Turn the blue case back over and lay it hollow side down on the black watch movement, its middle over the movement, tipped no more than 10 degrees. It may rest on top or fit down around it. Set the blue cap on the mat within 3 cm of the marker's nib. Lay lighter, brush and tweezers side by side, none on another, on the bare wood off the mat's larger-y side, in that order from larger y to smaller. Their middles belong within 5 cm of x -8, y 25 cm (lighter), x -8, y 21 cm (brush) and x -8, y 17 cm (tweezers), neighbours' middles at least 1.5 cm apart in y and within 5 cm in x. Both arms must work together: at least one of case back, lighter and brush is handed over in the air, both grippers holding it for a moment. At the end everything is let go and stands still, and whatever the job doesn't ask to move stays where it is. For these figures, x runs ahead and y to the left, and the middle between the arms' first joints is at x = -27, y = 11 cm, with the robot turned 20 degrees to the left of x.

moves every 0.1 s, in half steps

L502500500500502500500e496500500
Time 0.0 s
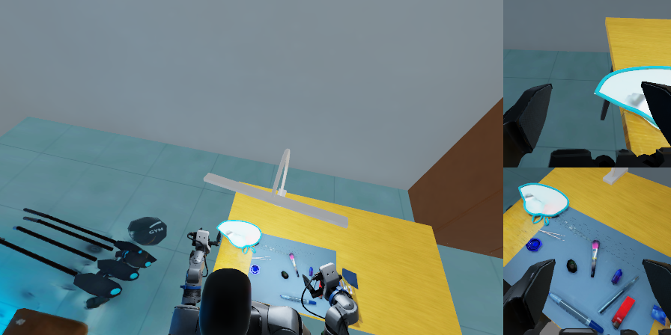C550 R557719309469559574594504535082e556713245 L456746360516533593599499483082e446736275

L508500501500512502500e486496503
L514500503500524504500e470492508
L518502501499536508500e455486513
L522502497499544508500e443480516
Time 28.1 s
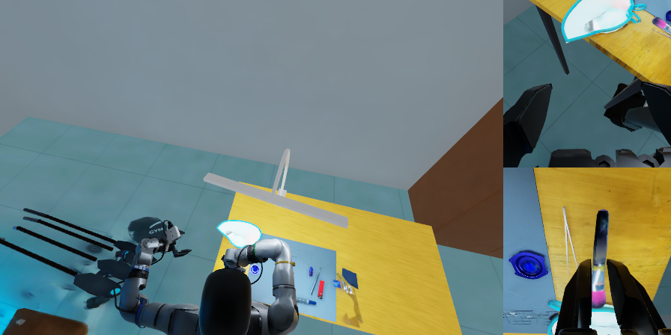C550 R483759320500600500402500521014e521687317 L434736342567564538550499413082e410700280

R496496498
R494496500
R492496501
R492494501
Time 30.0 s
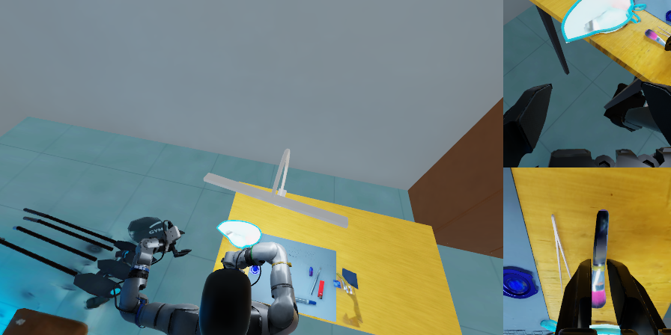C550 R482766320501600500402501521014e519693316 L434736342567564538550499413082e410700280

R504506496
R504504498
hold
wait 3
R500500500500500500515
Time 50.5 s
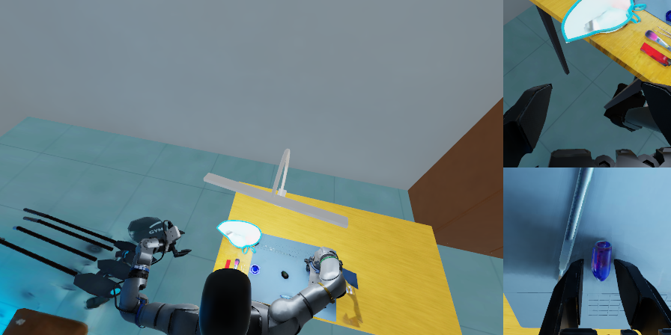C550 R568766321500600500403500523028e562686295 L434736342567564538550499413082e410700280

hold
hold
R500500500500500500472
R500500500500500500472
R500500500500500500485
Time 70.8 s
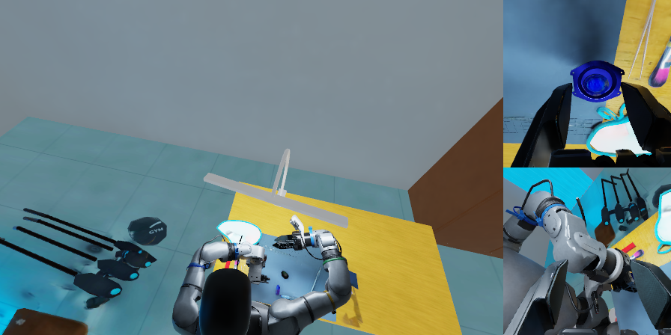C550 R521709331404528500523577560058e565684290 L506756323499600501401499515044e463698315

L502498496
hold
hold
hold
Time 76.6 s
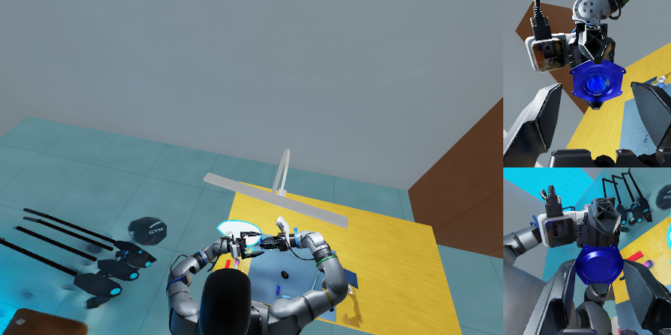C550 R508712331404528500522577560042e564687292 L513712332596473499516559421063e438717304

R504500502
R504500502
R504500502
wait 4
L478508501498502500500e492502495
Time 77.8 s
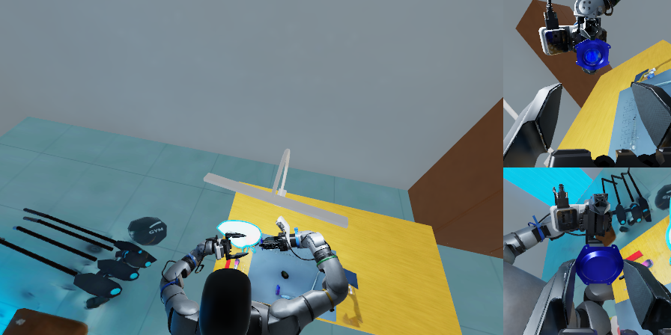C550 R509712331404529500523576560042e564687292 L496717332596474499515559420063e432717300

L476502498
L494502498
L496504500
L496506500
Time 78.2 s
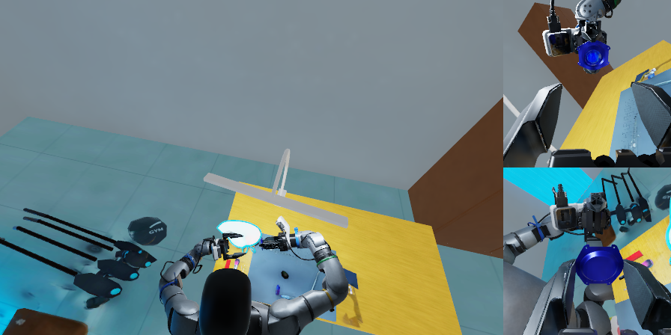C550 R509712331404529500523576560042e564687292 L495716332596473499516559421063e431717300

L496506500
L498504500
hold
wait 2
R500512496500498494490e500500500
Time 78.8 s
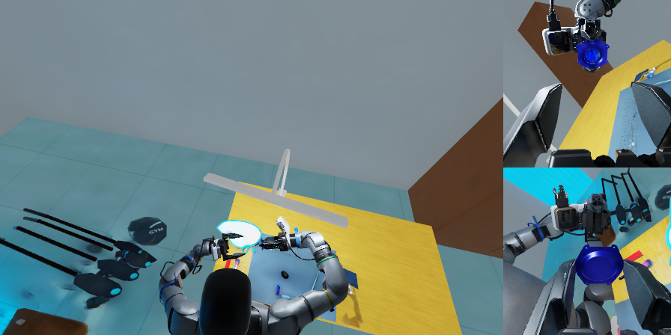C550 R509712331404529500523576560042e564687292 L495717332596473499516559421063e431717299

R503544486498494476490e498496502
R512588471499486452490e498492504
R527624454501478428490e498488504
R552650440506470411490e498486504
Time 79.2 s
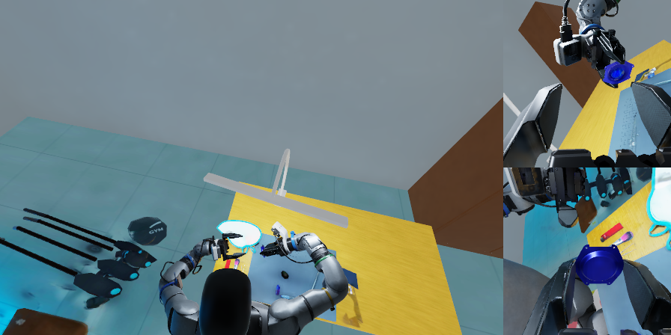C550 R512727326417556493540566564042e564685293 L495717332596473500516559421063e431717299

R580654434511464401490e498484502
R604644437517456399490e498484502
R614620444524452404490e498484500
R617594454526448414490e500484500
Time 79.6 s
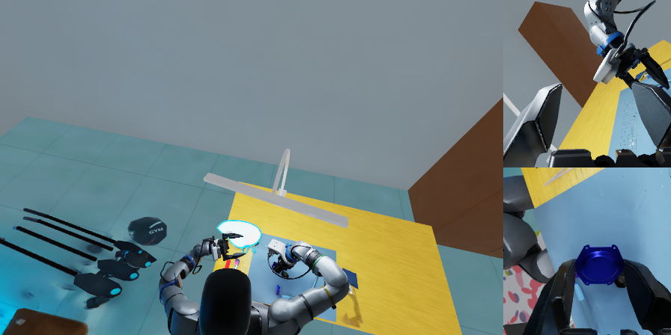C550 R529749317464592488549530582042e563682293 L495717332596473499516559421063e431717299

R604566465527448428490e500486498
R583544476524452442490e500490500
R557528486519460459490e500492500
R537518489512472473490e500496500
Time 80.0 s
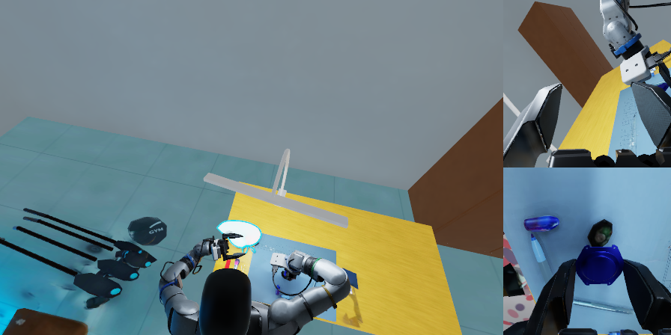C550 R542755314496600497531504595042e563680293 L495717332596473499516559421063e431717299

R522510493505486486490e500498500
R510506493502494494490
R506504496
R504504496
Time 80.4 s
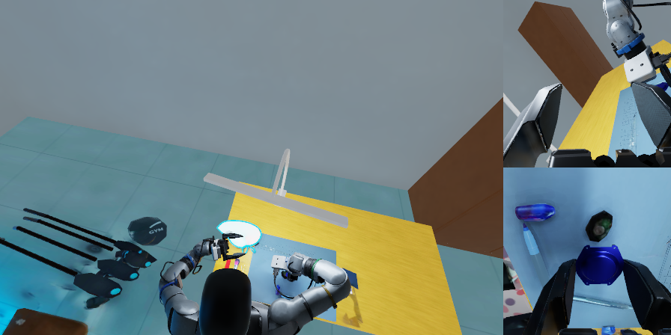C550 R544756314500600499528501596042e563679292 L495717332596473499516559421063e431717299

R504504496
R502504496
R502502496
hold
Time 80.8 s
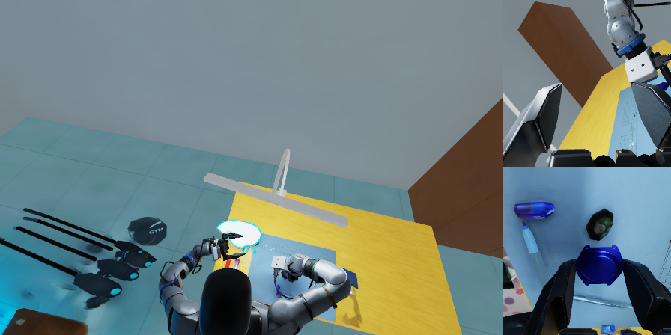C550 R544756314500600499527501596042e563680292 L495717332596473499516559421063e431717299

hold
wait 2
R498502500
R494504502
R494506502
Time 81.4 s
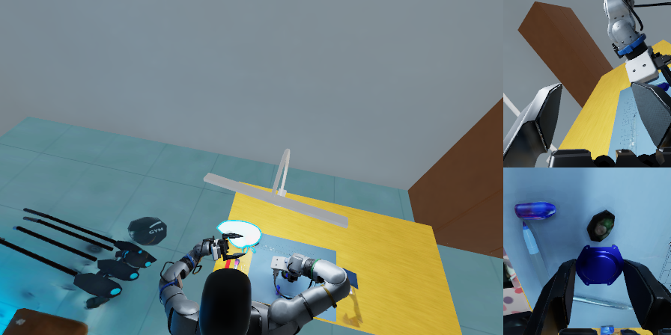C550 R543757314501600499526501597042e563680293 L495717332596473499516559421063e431717299

R494506502
R494506502
R492506505
R494506504
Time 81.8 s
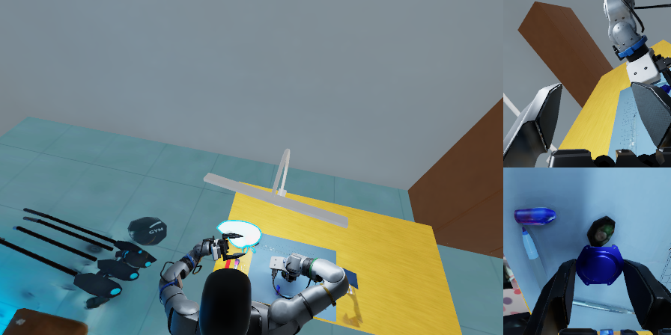C550 R542758314501600499526501597042e562681294 L495717332596473499516559421063e431717299

R494506504
R494506502
R494506502
R494506502
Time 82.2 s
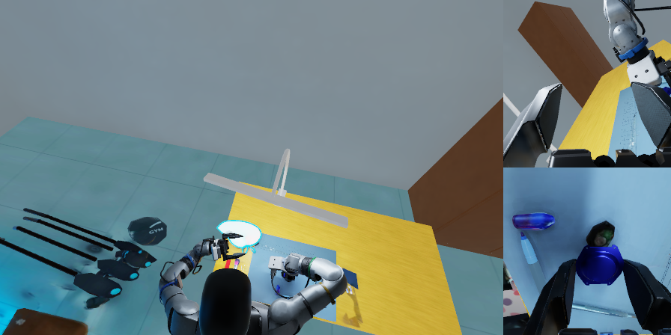C550 R541759315501600499526501597042e562682295 L495717332596473499516559421063e431717299

R494506504
R492506505
R494504504
R494504502
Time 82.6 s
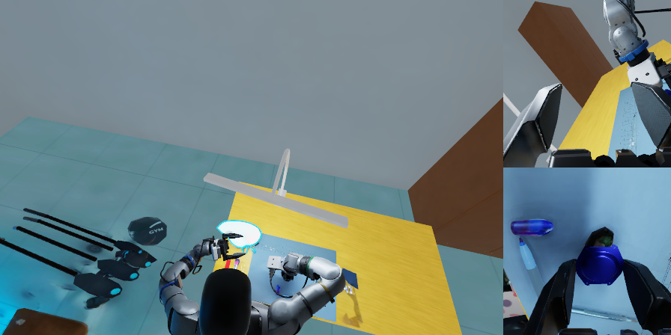C550 R540760315501600499526501597042e561683297 L495717332596473499516559421063e431717299

R494506502
R492506503
R492506505
R494506504
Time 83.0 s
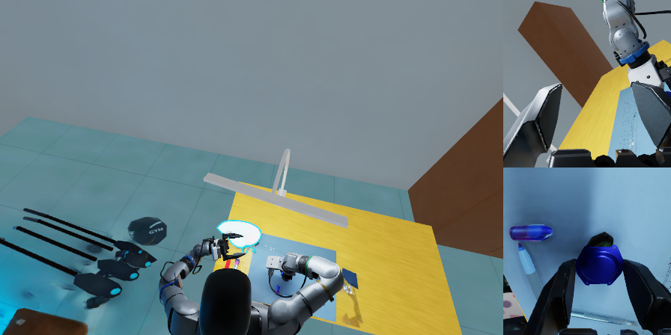C550 R539761316501600499526501597042e560684297 L495717332596473499516559421063e431717299

R494506504
R494504504
R494506502
R496508502
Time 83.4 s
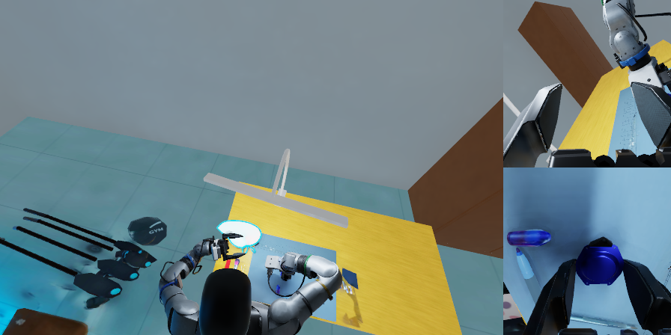C550 R538762316501600499526501597042e560685298 L495717332596473499516559421063e431717299

R496508502
R496508502
R496506502
R496508502
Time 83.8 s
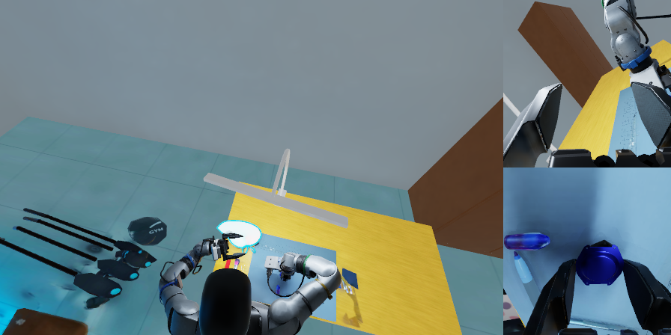C550 R538763316501600499526501597042e559686299 L495717332596473499516559421063e431717299

R496508502
R498510502
R498508502
R498506500
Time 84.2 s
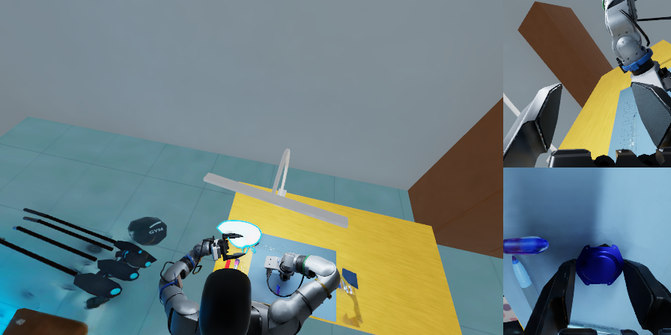C550 R538764316501600499527501596042e559687299 L495717332596473499516559421063e431717299

R498506500
R500506500
R500508502
R500508502
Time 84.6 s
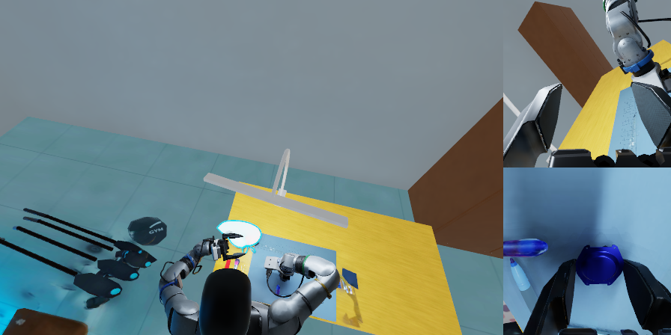C550 R538765316501600499527501596042e559688299 L495717332596473499516559421063e431717299

R500508500
R500508500
R500508500
R500508502
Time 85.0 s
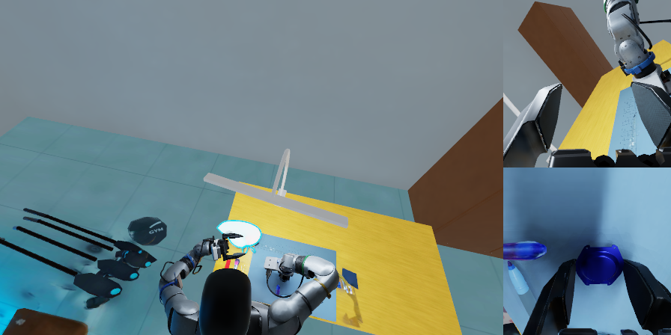C550 R538766316501600499527501596042e559688300 L495717332596473499516559421063e431717299

R500508502
R500500500
hold
hold
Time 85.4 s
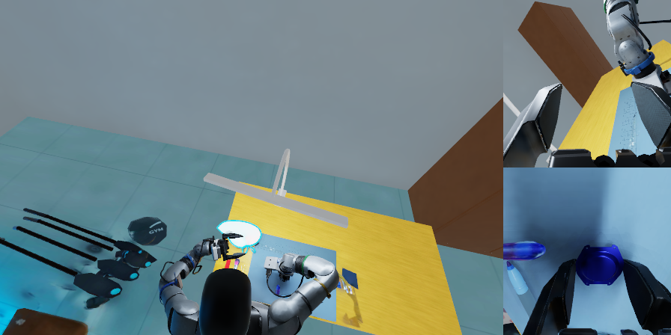C550 R538766316501600499527501596042e559688300 L495717332596473499516559421063e431717299

hold
hold
R500500500500500500517
R500500498498500500517
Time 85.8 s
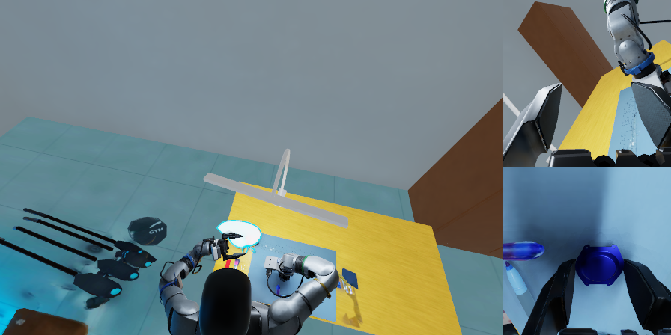C550 R538766316501600499527501596049e559688300 L495717332596473499516559421063e431717299

R500500498498500500515
hold
hold
hold
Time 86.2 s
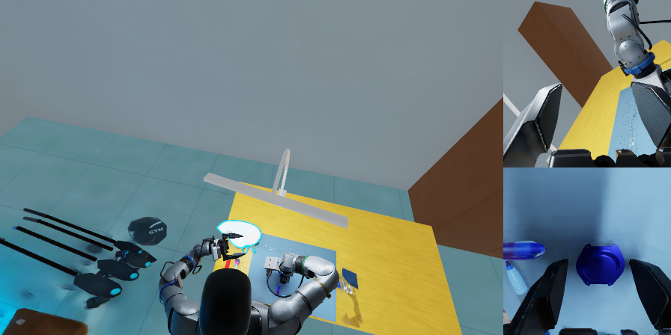C550 R538766316501600499527501596057e559688300 L495717332596473499516559421063e431717299

hold
R498480502
R500460502
R500420500
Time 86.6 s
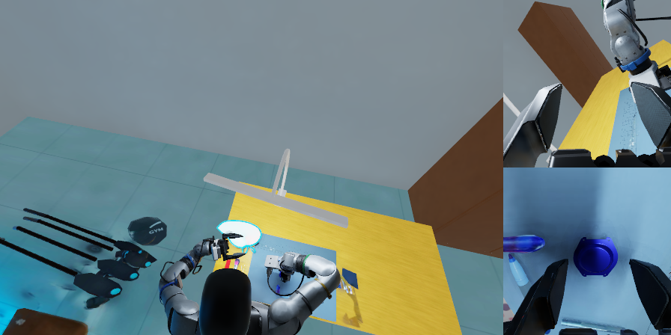C550 R538762317501600500527500596057e559685299 L495717332596473499516559421063e431717299

R496392496
R496422494
R495468488
R495498490
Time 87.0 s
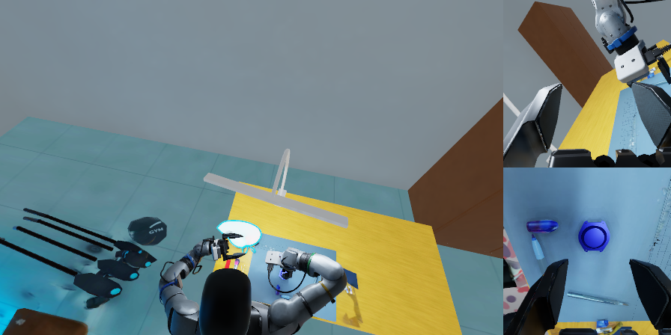C550 R538750317501600499527501596057e561678296 L495717332596473499516559421063e431717299

hold
hold
hold
hold
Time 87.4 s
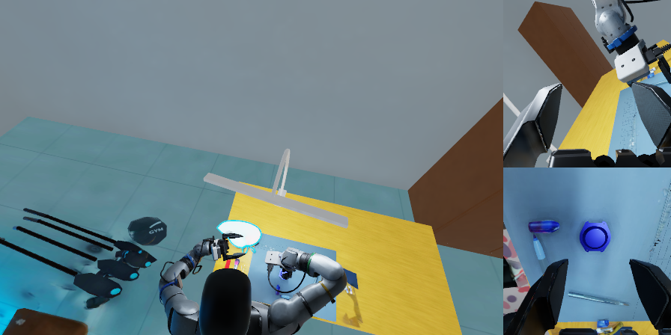C550 R538750317501600499527501596057e561678296 L495717332596473499516559421063e431717299

hold
hold
hold
hold
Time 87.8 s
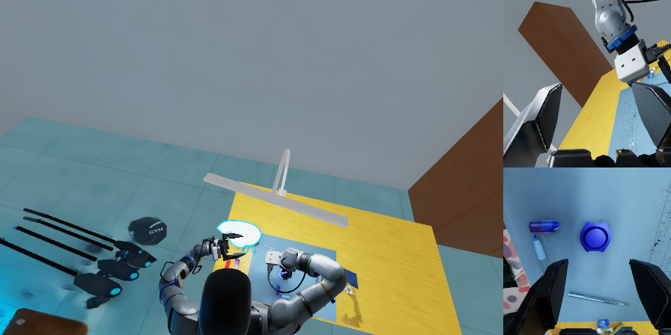C550 R538750317501600499527501596057e561678296 L495717332596473499516559421063e431717299

hold
hold
hold
hold
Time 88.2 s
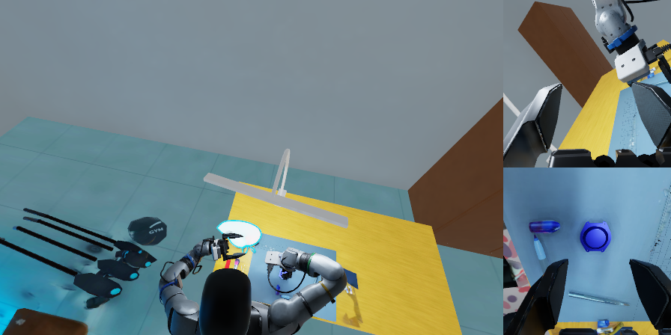C550 R538750317501600499527501596057e561678296 L495717332596473499516559421063e431717299

hold
hold
hold
hold
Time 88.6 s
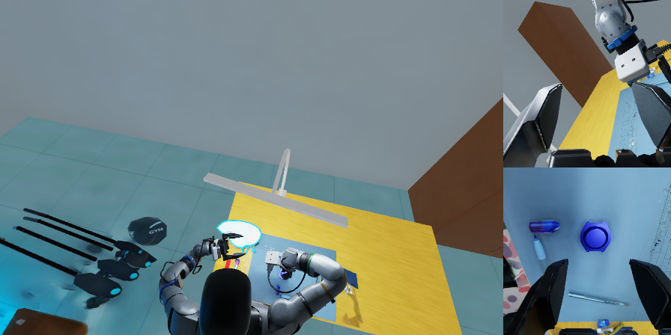C550 R538750317501600499527501596057e561678296 L495717332596473499516559421063e431717299

done
